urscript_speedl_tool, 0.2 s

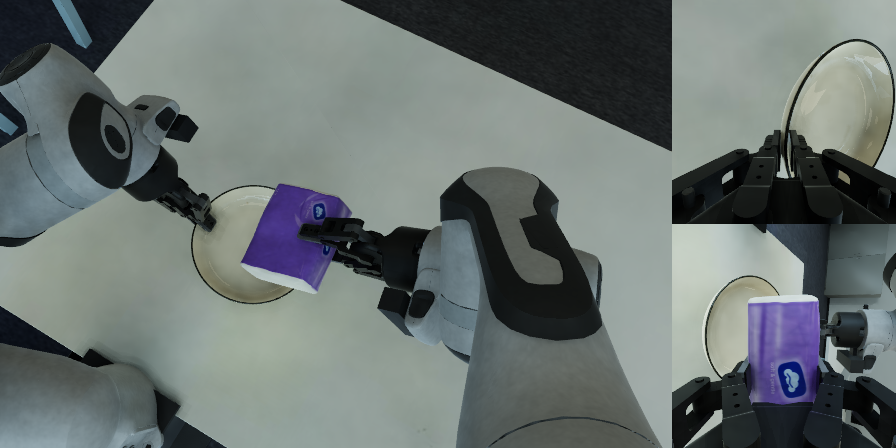R -19 708 227, -83 46 31, -43 -89 17, 48. L -200 810 297, 39 90 -20, 81 -44 -40, 8. Camera 924, 0 94 34, 100 0 0

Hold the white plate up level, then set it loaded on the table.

speedl(in_tool([0.006, 0.032, 0.061, 0.03, -0.01, 0.00]), a=5) # right
rq_move(228) # right
speedl(in_tool([0.003, -0.005, 0.002, 0.00, -0.02, 0.03]), a=5) # left
rq_move(255) # left
